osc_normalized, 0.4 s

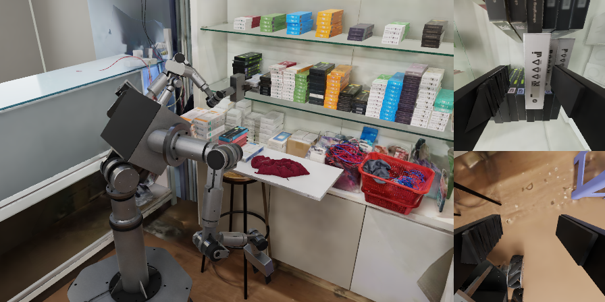R 491 -394 -365, 26 2 -97, 2 -100 -2, 72. L 939 272 326, 95 32 0, 0 0 -100, 54. Base. Camera -417 -1339 928, 53 72 -44, 80 -60 0

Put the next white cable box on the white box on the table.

[0.000, 0.000, 0.000, 0.000, 0.000, 0.000, -0.99, 0.027, 0.008, -0.001, 0.000, 0.000, 0.000, -0.51, 0.000, 0.000, 0.000]
